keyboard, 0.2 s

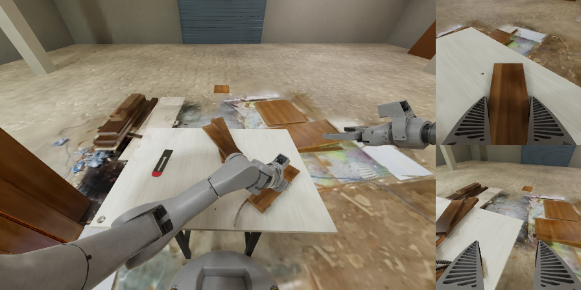R 477 397 515, -30 57 76, 93 0 37, 110. L 284 608 444, 52 71 48, 67 0 -74, 84. Base. Camera 629, 0 67 75, 100 1 0

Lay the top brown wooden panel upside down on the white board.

R> z2 L> x40
